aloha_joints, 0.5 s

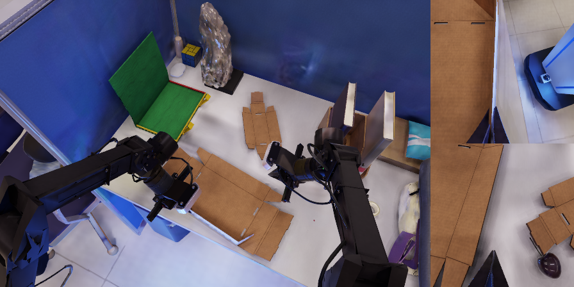R joints 4 143 127 -61 -37 -73, 516 -151 41, 10 62 -78, 99 -14 1, 0. L joints -17 128 98 -56 40 89, 369 49 29, -22 -64 -74, -94 34 -1, 2. Camera 166 -77 747, 50 13 -86, 24 -97 0
[-0.301, 2.236, 1.712, -0.978, 0.691, 1.550, 0.03, 0.073, 2.490, 2.218, -1.065, -0.650, -1.279, 0.00]

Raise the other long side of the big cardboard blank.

[-0.303, 2.244, 1.713, -0.983, 0.676, 1.552, 0.00, 0.093, 2.409, 1.970, -0.910, -0.661, -1.267, 0.00]
